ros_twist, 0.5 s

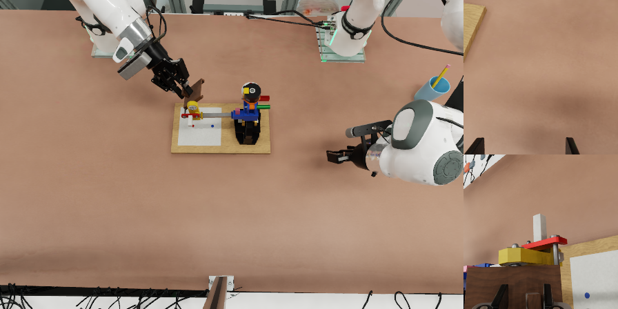R 409 -123 261, 45 58 -68, -2 -75 -66, 35. L 560 376 159, -42 -20 -88, -25 96 -10, 74. Camera 840 27 936, -32 0 -95, -1 100 0

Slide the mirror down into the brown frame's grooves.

right_twist: {linear: {x: 0.000, y: 0.000, z: 0.000}, angular: {x: 0.00, y: 0.00, z: 0.00}}
right_gripper: {position: 0.035}
left_twist: {linear: {x: 0.009, y: 0.109, z: -0.035}, angular: {x: 0.01, y: 0.10, z: 0.03}}
left_gripper: {position: 0.074}
